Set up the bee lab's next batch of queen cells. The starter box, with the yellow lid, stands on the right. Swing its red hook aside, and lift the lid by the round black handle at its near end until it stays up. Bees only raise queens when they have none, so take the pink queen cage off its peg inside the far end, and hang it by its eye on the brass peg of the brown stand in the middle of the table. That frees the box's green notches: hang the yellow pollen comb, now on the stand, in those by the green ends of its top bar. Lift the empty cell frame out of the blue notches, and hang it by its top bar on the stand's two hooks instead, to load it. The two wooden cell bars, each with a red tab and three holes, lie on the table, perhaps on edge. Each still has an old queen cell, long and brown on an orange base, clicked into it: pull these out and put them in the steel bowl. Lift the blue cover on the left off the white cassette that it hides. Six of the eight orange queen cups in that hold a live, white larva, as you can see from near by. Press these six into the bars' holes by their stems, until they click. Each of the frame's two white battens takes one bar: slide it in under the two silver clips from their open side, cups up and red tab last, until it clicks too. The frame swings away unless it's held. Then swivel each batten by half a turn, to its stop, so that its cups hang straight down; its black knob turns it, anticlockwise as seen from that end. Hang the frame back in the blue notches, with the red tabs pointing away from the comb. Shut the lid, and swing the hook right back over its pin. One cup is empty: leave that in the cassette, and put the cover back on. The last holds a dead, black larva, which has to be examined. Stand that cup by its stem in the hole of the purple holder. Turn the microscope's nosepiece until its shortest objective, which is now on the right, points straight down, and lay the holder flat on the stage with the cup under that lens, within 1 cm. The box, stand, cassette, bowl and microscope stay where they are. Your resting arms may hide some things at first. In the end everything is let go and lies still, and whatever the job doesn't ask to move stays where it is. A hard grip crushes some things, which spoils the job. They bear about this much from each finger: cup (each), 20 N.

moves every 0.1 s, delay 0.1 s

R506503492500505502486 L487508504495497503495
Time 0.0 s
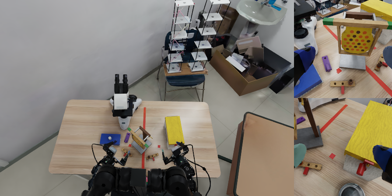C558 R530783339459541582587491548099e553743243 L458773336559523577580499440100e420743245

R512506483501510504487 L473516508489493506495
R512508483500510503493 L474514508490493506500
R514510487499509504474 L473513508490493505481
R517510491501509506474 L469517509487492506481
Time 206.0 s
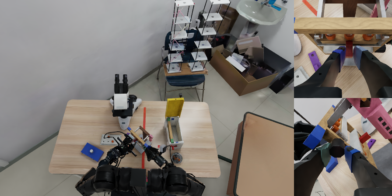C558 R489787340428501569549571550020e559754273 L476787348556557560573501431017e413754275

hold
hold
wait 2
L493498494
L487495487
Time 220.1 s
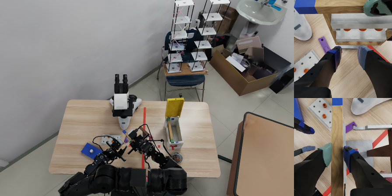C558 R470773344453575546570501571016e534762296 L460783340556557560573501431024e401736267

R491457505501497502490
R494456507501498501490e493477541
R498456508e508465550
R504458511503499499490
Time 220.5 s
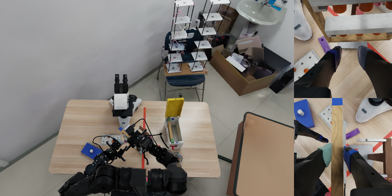C558 R466758345449575542567504574016e530755309 L460783340556557560573501431024e401736267

R512462513503500498490
R514462515503501499490
R511476511502502499490
R515478512502504500490e518474510
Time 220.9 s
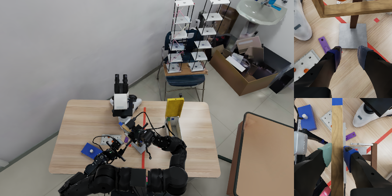C558 R469745348450576542566502575016e538740323 L460783340556557560573501431024e401736267

R521476512501504501490e522474507
R522474517504505501490
R524478516503505501490
R529483514502506500490
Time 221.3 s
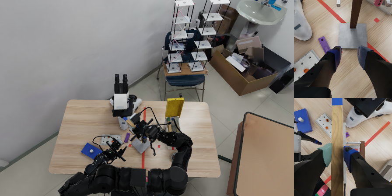C558 R477737351451576544569502573016e545731325 L460783340556557560573501431024e401736267

R528485514503506500490e526483494
R529488514503506501490e528485491
R533491515503507501490
R530493513503507500490
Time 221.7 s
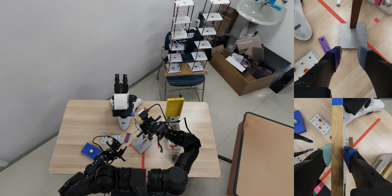C558 R488734356455575547574502568016e554727322 L460783340556557560573501431024e401736267

R528496512503507501490
R532500512502508502490e527494480
R530501511502508501490e526492480
R531504512502509499490
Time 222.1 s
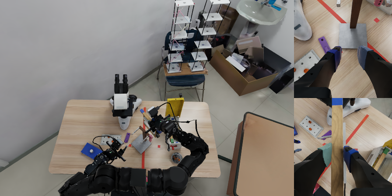C558 R500734360459574553580502560016e562726316 L460783340556557560573501431024e401736267

R530506512503509500490
R529507510502508501490
R529508509502509501490
R531510511502510501490
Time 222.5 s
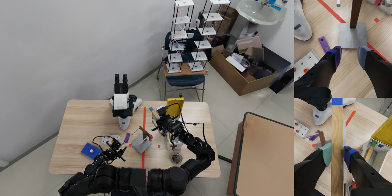C558 R511737364465573558586501551016e569726308 L460783340556557560573501431024e401736267

R528510509502509500490
R527512509502509500490
R529515510502511500490
R528514509501510500490
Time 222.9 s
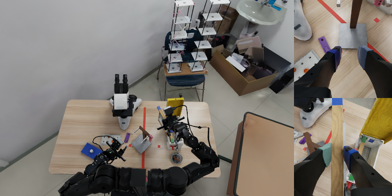C558 R522743367472572563592501540016e573727301 L460783340556557560573501431024e401736267

R526516508501510500490
R527518509502511500490e503507485
R523515506501509500490e502508488
R519515505501509501490
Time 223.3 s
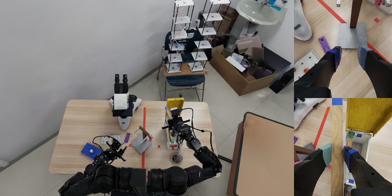C558 R532751370481573566596501528016e575729295 L460783340556557560573501431024e401736267

R518512507502509500490
R518513505501508500490
R513508504501506500490
R511507503501505500490
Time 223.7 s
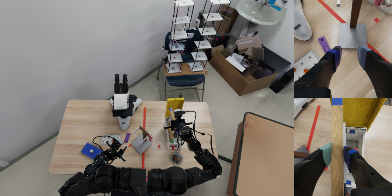C558 R537758371486573567598502518016e575731292 L460783340556557560573501431024e401736267

R510505505502505500490
R509505503501504499490
R508503503501504499490
R506503503502503500490
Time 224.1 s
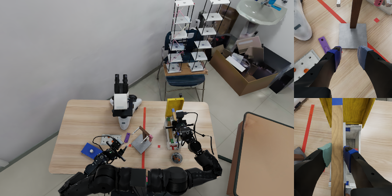C558 R540761372490573568599501513016e575731291 L460783340556557560573501431024e401736267

R506503503502503500490
R506503503501503500490
R505501503502503500490e497507499
R503499503e497506499
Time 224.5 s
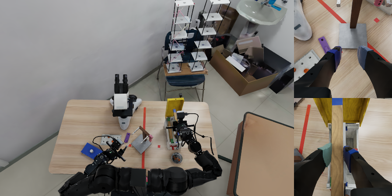C558 R542763372493573568600501510016e575732290 L460783340556557560573501431024e401736267

R500498502
R501496502
R501495502
R501495502
R501495503
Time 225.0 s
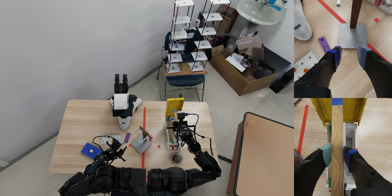C558 R543764372493573568600501508016e574733290 L460783340556557560573501431024e401736267

R500496502
R500496502
R500497501
hold
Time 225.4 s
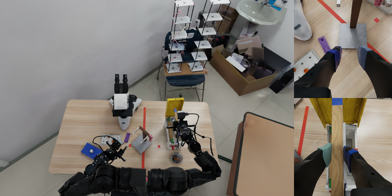C558 R543763373493572569600501508016e574733290 L460783340556557560573501431024e401736267

hold
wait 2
R500507500
R501515500
R501524499498500499490
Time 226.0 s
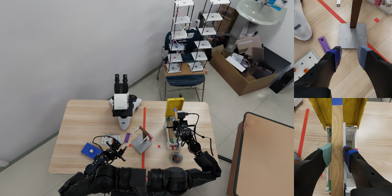C558 R543763373494570571600501508016e574734290 L460783340556557560573501431024e401736267

R499528497497499499490
R498533497
R499536498
R499539496
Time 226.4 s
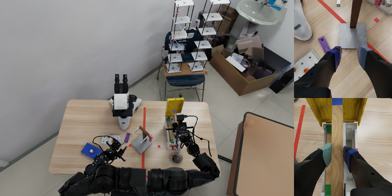C558 R543773374494570571600500508016e573737289 L460783340556557560573501431024e401736267

R499536495
R499526497e493513496
R500522497e493512497
R499519497
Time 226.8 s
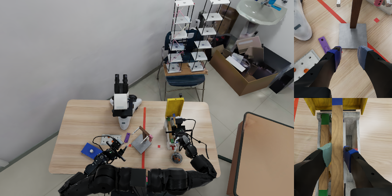C558 R543784373494571570600500509016e571741288 L460783340556557560573501431024e401736267

R500518497
R499515498
R498513497
R498510497
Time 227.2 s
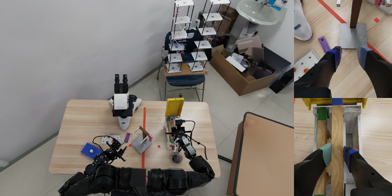C558 R543789373494571570600500508016e569743287 L460783340556557560573501431024e401736267

R499510496
R499511495
R499512494
R500511495
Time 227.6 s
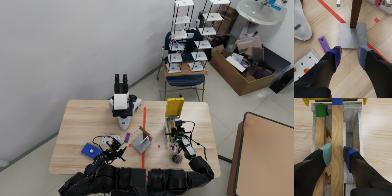C558 R544791373494571570600500508016e569744287 L460783340556557560573501431024e401736267

R499508497
R498505497
R498504497
R497504497
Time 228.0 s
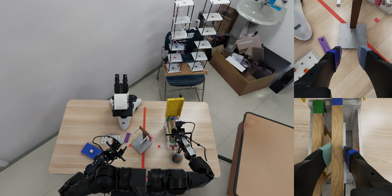C558 R544792372495571570600500508016e568744286 L460783340556557560573501431024e401736267

R497504497
R498503498
hold
hold
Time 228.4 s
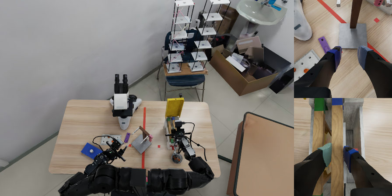C558 R544793372494572569600500509016e568744286 L460783340556557560573501431024e401736267

hold
R500502500
R499504500
R499506500
R500507500
R500507500
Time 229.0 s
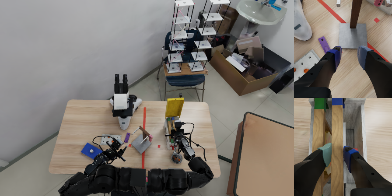C558 R543795372494572569600500509016e568745286 L460783340556557560573501431024e401736267

R501507500
R500504500
hold
R500500500500500500514
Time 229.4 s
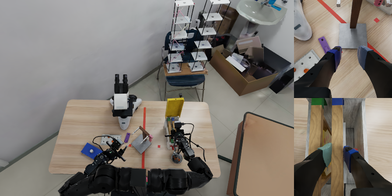C558 R543797372494572569600500509016e567746286 L460783340556557560573501431024e401736267

R500500500500500500507
hold
R499502498
R499502498
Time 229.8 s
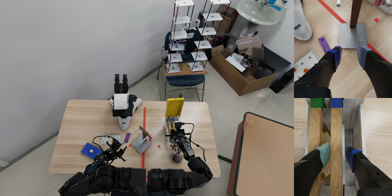C558 R544796372494571570600500508023e567746286 L460783340556557560573501431024e401736267

R500502499
R500501499
R500495499
R501488500
R500479498
R501473497
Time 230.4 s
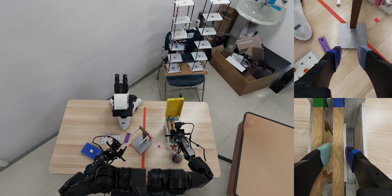C558 R543794371493572569600501509022e568745286 L460783340556557560573501431024e401736267

R505464506505500500500
R507457516508500500500
R508452521509501499506
R507451521509500499506
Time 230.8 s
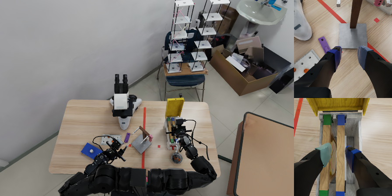C558 R543781374491568573599502510023e571741286 L460783340556557560573501431024e401736267

R507452520508500499500
R508452520508501499500
R507452521509501499508
R507453522509501499508
